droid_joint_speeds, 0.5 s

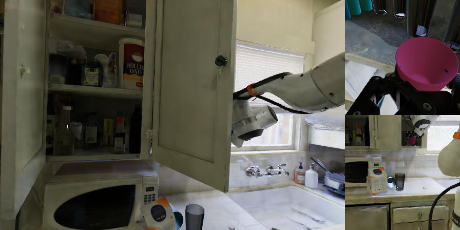R joints -15 -2 9 -117 76 172 100, 707 -123 601, 88 5 -47, 5 -100 -1, 69. Camera 90 512 746, 84 -55 -1, -55 -84 4

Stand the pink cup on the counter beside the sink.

[-0.09, -0.06, -0.11, -0.20, 0.49, -0.21, -0.62, 0.68]
